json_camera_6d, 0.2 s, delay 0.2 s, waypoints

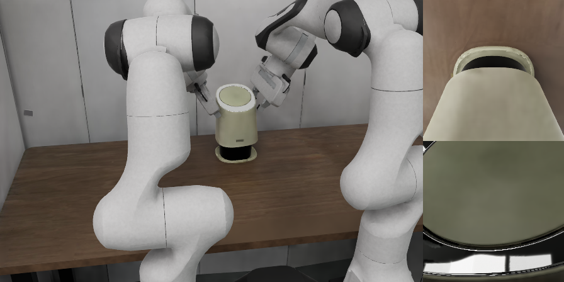R 144 -121 1513, -52 80 29, -25 -47 85, 63. L 8 -101 1483, 51 68 52, -23 -47 85, 63. Camera 782, 0 -88 -47
{"right": {"position": [0.144, -0.121, 1.513], "rotation": [-0.815, -0.369, -0.448, -0.251, -0.472, 0.845], "gripper": 0.063}, "left": {"position": [0.008, -0.101, 1.483], "rotation": [-0.826, 0.558, 0.081, -0.233, -0.468, 0.852], "gripper": 0.063}}

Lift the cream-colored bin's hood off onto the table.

{"right": {"position": [0.138, -0.195, 1.470], "rotation": [-0.824, -0.371, -0.427, -0.240, -0.454, 0.858], "gripper": 0.064}, "left": {"position": [0.024, -0.182, 1.440], "rotation": [-0.829, 0.553, 0.081, -0.222, -0.460, 0.860], "gripper": 0.063}}
